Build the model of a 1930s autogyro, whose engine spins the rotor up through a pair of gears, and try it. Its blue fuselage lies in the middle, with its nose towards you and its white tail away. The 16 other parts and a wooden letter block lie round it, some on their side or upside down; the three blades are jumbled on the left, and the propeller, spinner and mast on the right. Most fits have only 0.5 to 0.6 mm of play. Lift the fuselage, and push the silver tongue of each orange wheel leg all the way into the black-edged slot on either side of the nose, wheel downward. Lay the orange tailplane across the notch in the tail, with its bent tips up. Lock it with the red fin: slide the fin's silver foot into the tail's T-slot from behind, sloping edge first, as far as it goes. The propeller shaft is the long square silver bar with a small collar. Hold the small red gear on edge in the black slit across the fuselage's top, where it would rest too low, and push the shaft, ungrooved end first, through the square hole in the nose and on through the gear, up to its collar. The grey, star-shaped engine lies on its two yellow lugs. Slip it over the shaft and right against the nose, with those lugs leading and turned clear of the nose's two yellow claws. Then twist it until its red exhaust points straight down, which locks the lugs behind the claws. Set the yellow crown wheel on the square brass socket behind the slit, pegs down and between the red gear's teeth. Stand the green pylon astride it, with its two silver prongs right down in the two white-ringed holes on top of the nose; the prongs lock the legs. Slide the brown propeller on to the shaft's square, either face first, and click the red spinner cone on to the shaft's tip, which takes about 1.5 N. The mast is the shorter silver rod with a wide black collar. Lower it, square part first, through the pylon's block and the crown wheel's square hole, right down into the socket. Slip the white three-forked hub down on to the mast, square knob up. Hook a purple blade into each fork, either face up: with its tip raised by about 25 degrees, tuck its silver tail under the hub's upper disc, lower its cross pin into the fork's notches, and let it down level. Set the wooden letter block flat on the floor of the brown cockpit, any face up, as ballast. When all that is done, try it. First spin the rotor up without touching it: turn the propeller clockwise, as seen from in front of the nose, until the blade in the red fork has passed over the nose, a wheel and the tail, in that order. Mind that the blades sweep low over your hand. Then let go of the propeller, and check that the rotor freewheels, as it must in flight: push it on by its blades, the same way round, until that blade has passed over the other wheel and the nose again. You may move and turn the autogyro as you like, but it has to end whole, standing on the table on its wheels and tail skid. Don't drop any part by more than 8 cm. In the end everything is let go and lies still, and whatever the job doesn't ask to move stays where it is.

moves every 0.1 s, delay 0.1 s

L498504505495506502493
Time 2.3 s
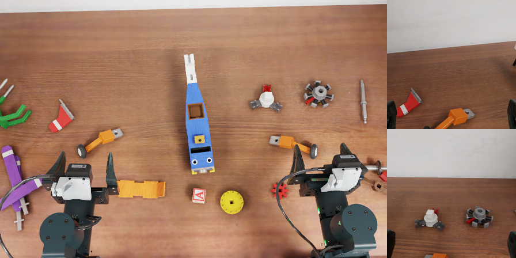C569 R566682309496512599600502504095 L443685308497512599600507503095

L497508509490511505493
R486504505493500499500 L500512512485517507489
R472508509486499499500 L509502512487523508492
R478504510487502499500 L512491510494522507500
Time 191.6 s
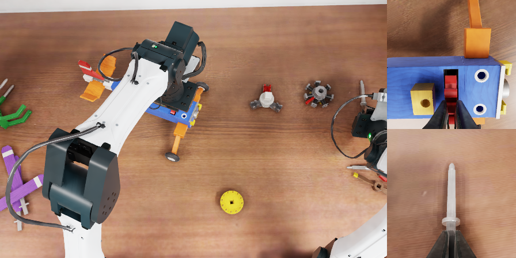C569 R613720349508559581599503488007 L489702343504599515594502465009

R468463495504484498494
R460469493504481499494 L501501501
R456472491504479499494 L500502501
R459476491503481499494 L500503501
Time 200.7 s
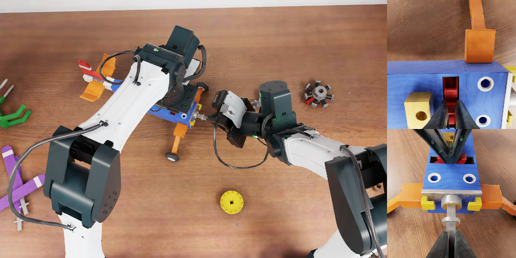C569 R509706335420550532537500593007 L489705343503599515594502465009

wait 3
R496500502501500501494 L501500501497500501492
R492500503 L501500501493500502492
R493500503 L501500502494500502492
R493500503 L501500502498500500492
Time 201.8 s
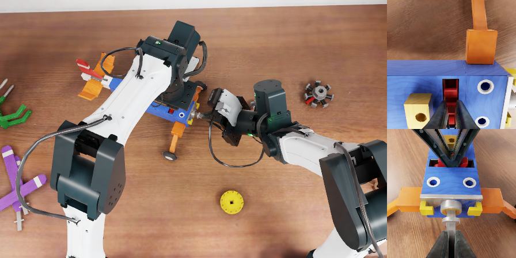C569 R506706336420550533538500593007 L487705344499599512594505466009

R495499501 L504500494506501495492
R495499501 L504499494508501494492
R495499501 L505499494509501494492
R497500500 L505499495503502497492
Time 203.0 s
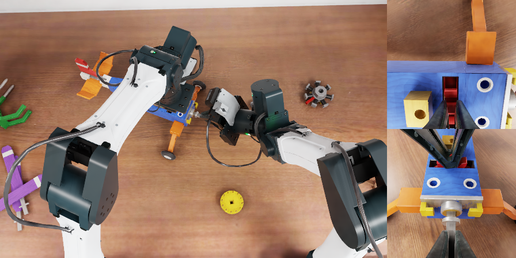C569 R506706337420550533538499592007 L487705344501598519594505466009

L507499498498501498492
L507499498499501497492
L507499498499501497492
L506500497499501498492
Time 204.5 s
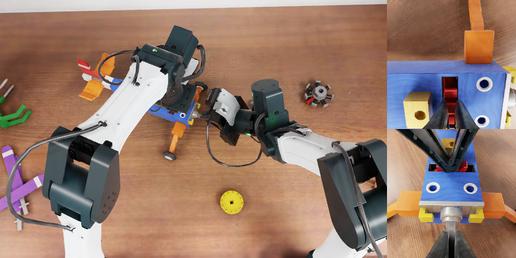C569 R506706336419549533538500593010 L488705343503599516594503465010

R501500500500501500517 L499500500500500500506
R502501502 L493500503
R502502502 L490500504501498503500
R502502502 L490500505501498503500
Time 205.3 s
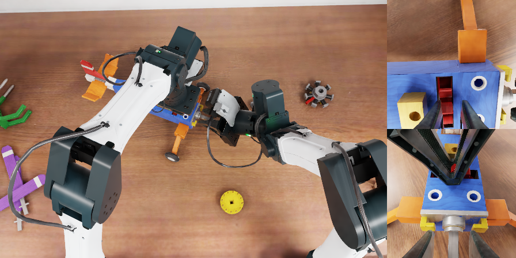C569 R506705335419549532537500593031 L491705342506599515593500463018

R529482491 L493486500
R529480495498504501500 L494474500502499501500
R524480498495507502500 L494465500504498501500
R520483501491511504500 L491465499505496500500
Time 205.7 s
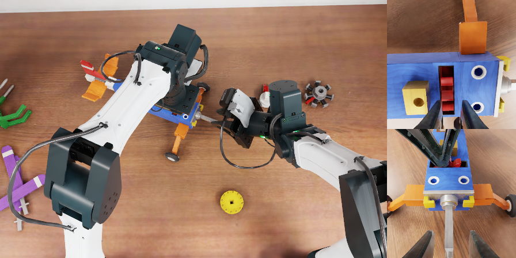C569 R514701334421551535541502591031 L490702341504599512593500463018

R520486504488514505500 L489468499506493500500
R521488507486518505500 L488472498507492500505
R523490508484521504500 L486475498507491500505
R525489510483523504506 L485479495506490500507
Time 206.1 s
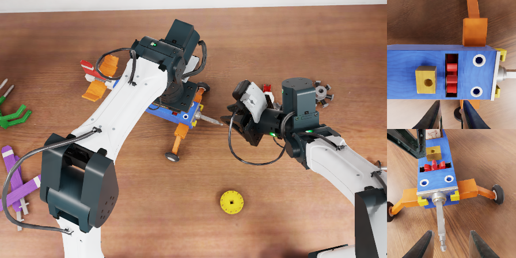C569 R520696334425552541555514583031 L488696340504599515595501468022

R526489513484524505506 L483484493504489501500
R526487516485524505505 L481487491503487501507
R526485517485524505500 L481488491504485502505
R526483518486524505500 L479487490504483502508
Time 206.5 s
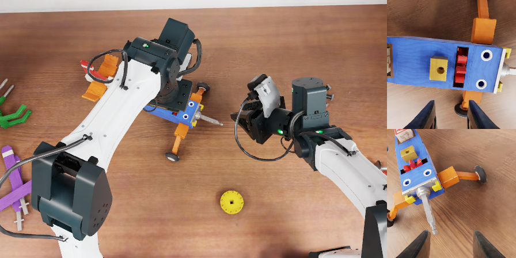C569 R528695336433558546570530564038 L485694338502599516598502479030

R526481518487525505500 L479486491505482502506
R526482518487525505500 L478487491505480502510
R526483518487525505500 L478488491505478502507
R527484518488525505505 L478488492505476502511
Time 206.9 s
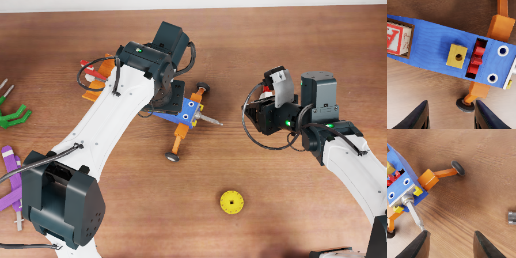C569 R534692338441563550580540544038 L481692336498598518600503493041

R527485517488525505505 L478488493506474502509
R527486517488525505500 L478489493506473502513
R527486517488525505500 L478490493506471502509
R528487517487525504500 L480492495505470502513
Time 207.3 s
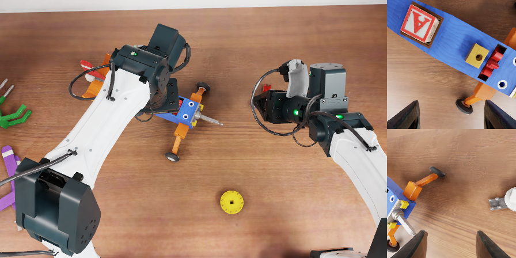C569 R540690341450569552586548518042 L478690336493598520599504516057

R528491516487525504500 L481493497505470503510
R528494517487525504505 L484494500506470503513
R528500516485525504505 L488495504507470503509
R528501516485525504500 L492496508507470503509
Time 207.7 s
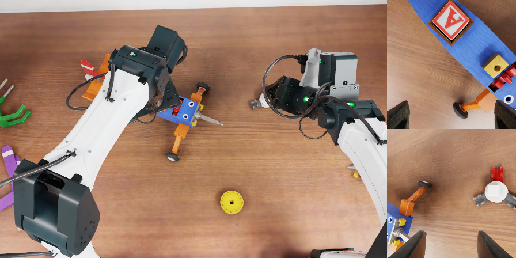C569 R547687344459575553585552491045 L474690335485597520590505543074

R528501516485525504500 L495499511506470503506
R528501515485525504500 L498502513506470503500
R529502515486525504500 L501503514507471503500
R529503515486525503505 L505503516507471503500
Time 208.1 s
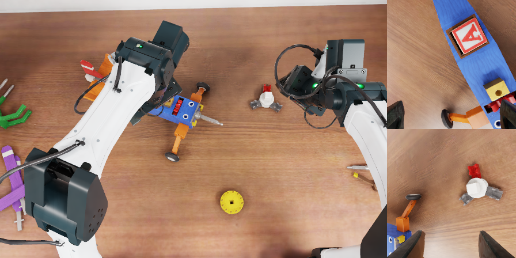C569 R554687347467582548577552464046 L473691338478596517574505567082

R529503514486525503505 L506504517507471503500
R528504514486525503500 L509506520507471503500
R529505514486525503500 L510507521507472503500
R529507513486525503500 L505517520507477502500
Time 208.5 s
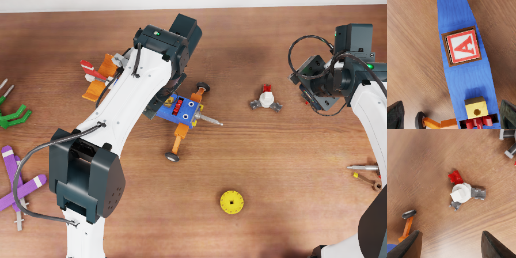C569 R561688349475588541564547439050 L476694343472595512552504585082

R529507513486525503500 L499526518506482502500
R529508512485524503500 L496519510504489503500
R529508513486524503500 L495509505503494503500
R529510513486524503500 L495501503503497503500
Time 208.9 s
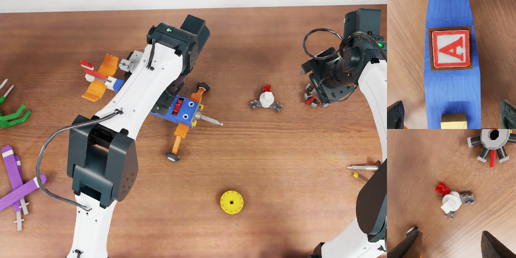C569 R569690352480593530544536418050 L478701347470595510537502593082

R528511512486525503500 L495499503503498503500
R528512511485525503500 L496499502502499503500
R528513511485525502500 L496499502502499502500
R528514511485524502500 L496499501
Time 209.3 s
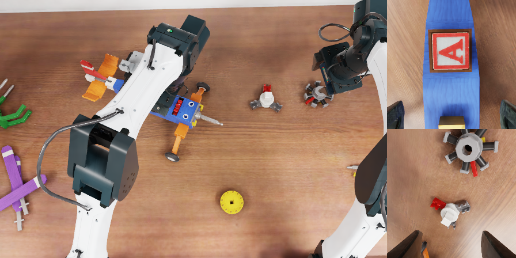C569 R575692355481596520525525406050 L477701348469594511536501593082

R528515510486524502500 L497500500
R528517510486524502500 L497500498
R527518509486523502500 L498500498
R521516507489518501500
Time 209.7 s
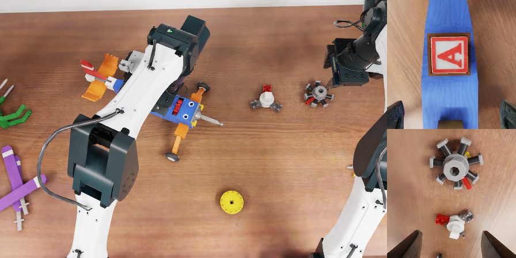C569 R582695358481598510502511401050 L477701348467594511536501593082

R515518505493513500500 L499498500
R510517503495508499500 L500497500
R508517501495506499500 L500497500
R508519501495505499500 L500497500
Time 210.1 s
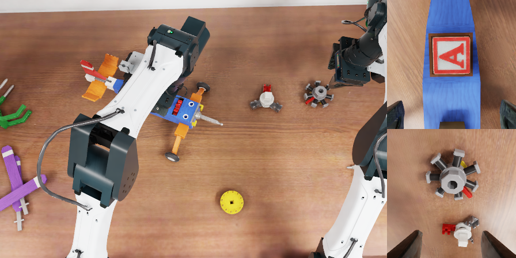C569 R585698359480598506490504401050 L477701348467594511536502593082

R508519501496505499500 L500497500
R508519501496504499500 L500497500
R508520500495504499500 L500497500
R508522498495504499500 L500497500
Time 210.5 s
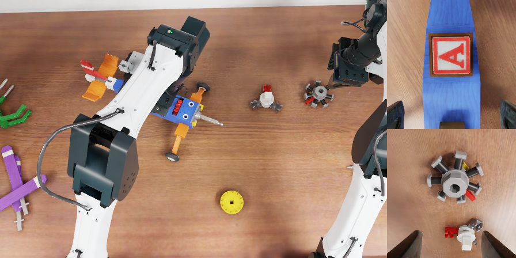C569 R585700360480598506488504401050 L477701348467594511536502593082

R508520498495503499500 L500497500
R507516497495502499500 L500497500
R507515496495502499500 L500498500
R507514496495502499500
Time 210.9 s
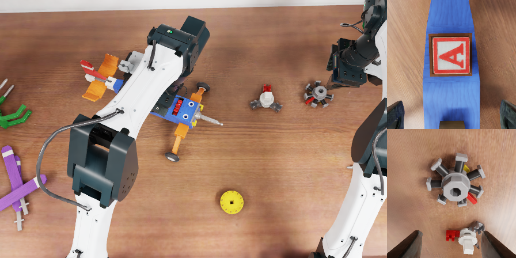C569 R585701360480598506487503401050 L477701348467594511536501593082

R507514496496502499500
R507514496496502499500
R506512497496502499500
R504509498497501499500
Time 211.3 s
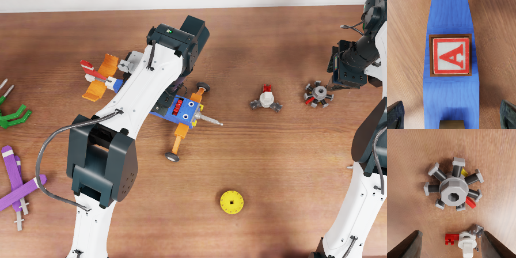C569 R586704359481598504486501401050 L477701348467594512536501593082

R502504499
hold
R500497500
R500497501
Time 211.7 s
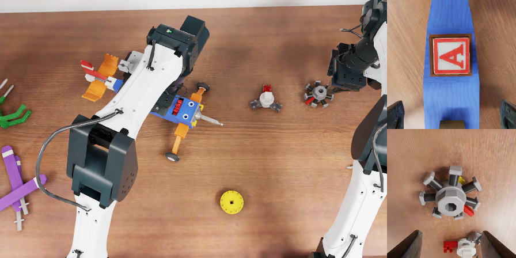C569 R587706359481598502485499401050 L477701348468594511536501593082

R500497501
R500497501
R500497502
R500497501
R500497501
R500497501
R500497501
R499506502
R498515502
R498515500
R496519495
R495519496
R495520495
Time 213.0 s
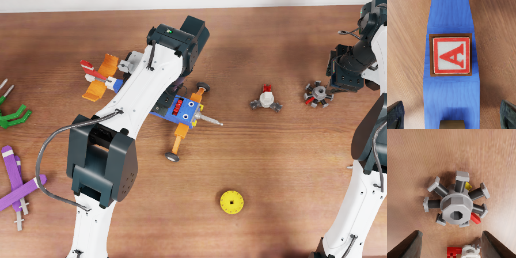C569 R587709360482598504485501401050 L477701348468594511536501593082

R494518495
R495515496
R494514496
R494514496
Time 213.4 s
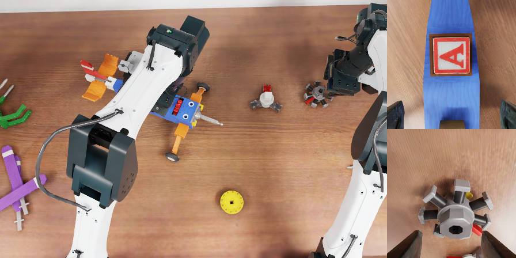C569 R587714360482598504484501401050 L477701348468594511536501593082

R495515496
R494516496
R494514495
R494512495497500500500
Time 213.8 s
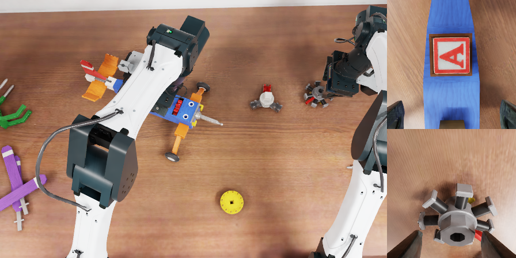C569 R587715360482598505484502401050 L477701348468594511536501593082

R494511495497500500500
R494510496
R494510495497499500500
R494510495497499500500
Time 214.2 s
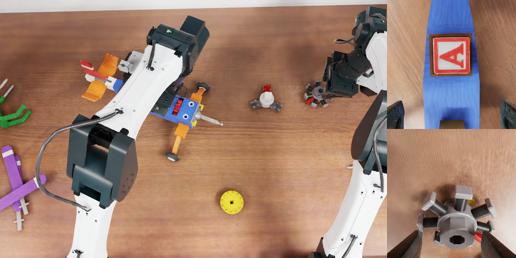C569 R587716360482598504483501401050 L477701348468594511536501593082

R495508496
R497506498498499501460
R499505499499500501460
R500504499499500500470
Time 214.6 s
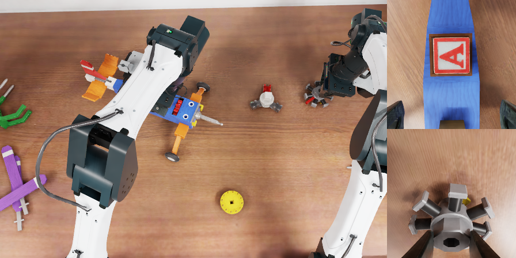C569 R586717359482598503484500401029 L477701348468594511536501593082

R500504499499500500472
R500504499499500500472
R500504499499500500472
R500504499
R500504499
R500504499
R500504499
R500504499
R500504499
R500503499
R500503499
R500503499
R500503499
R500503499
R500503499
R500503499
R499496499
R499489500
R499483500501499500490 L498509501
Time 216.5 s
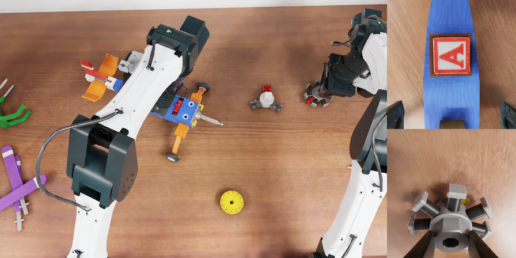C569 R586717360482598502484500401029 L477701348468594511536501593082

R499476502 L496517502
R494470499507493502490 L494523501
R490463500513487503490 L493522501
R485460497517482505490 L494518501
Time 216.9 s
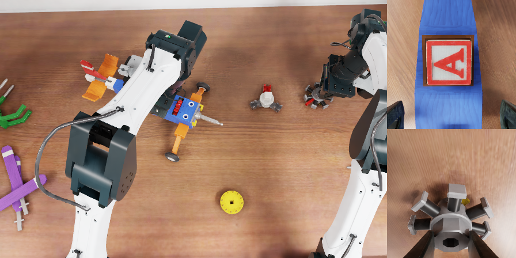C569 R586717358482598501486498401029 L476707349468594512534499594082

R482456495520479506490 L495515500
R480452496523477506490 L495514500
R480449497525476506490 L496515500
R480448498526475505490 L497511500
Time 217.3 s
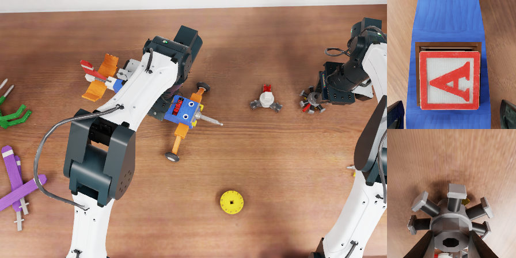C569 R581715354476597509506511401029 L474712349468594513534499594082

R480450499526475505490 L498507499
R480452498526475505490 L499505499
R480453498526475504490 L500505499
R480453497527476504490 L500505499
